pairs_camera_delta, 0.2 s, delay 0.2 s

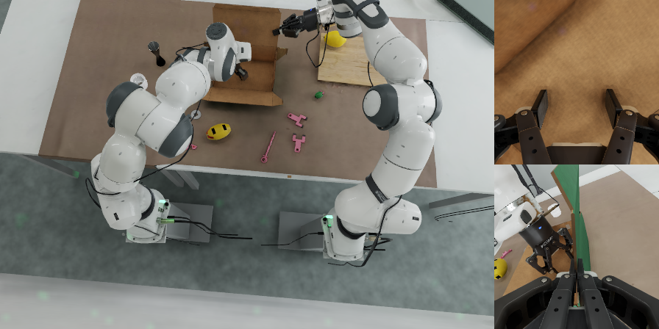R 113 -516 1191, -92 17 34, 6 -81 58, 4. L -42 -393 1319, 16 11 98, 71 68 -19, 65. Camera 1182, 1 -26 -97

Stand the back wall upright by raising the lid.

R: position x=+3 y=+10 z=-1 rotation rx=+2.6 ry=+1.1 rz=+0.3 grip=-4 | L: position x=+0 y=+2 z=+2 rotation rx=+0.4 ry=-0.3 rz=+0.2 grip=+1
